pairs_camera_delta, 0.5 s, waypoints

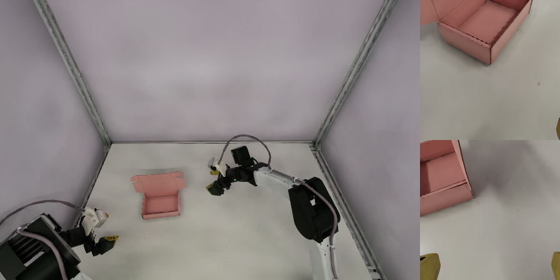R 2 173 901, -82 29 50, 23 -63 74, 77. L -361 317 767, 64 3 77, 63 55 -55, 92. Camera 861, 1 -70 -71

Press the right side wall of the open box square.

R: position x=+0 y=-1 z=+13 rotation rx=+2.3 ry=-17.9 rz=-8.9 grip=+9 | L: position x=+4 y=+1 z=-7 rotation rx=-0.9 ry=+0.0 rz=+0.6 grip=+1
